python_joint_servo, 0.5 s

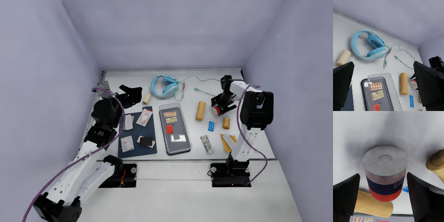R joints -2 118 84 -53 7 63, 377 -304 27, 4 -12 -99, -90 -43 2, 77. L joints -21 43 40 3 -11 -39, 304 200 321, 98 -17 -1, -13 -77 62, 96. Camera -114 37 846, 51 0 -86, 0 -100 0
right.servo_j([-0.033, 2.063, 1.472, -0.932, 0.118, 1.096])
right.gripper.move(0.077)
left.servo_j([-0.367, 0.751, 0.694, 0.055, -0.188, -0.674])
left.gripper.move(0.096)

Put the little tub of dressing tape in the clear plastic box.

right.servo_j([-0.039, 2.062, 1.462, -0.914, 0.118, 1.099])
right.gripper.move(0.053)
